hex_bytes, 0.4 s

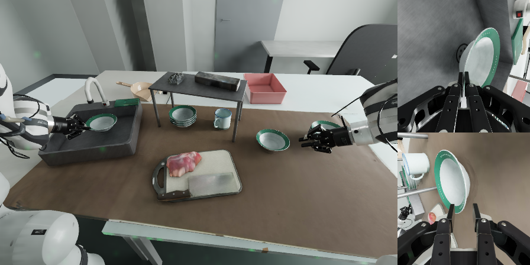R 454 538 549, -69 60 40, 51 80 -32, 30. L -588 543 685, 38 67 64, 36 -75 56, 6. Camera 623, -1 65 76, 100 2 0

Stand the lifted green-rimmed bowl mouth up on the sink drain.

7F57F57F3800800800A838217678968208057F5FFF
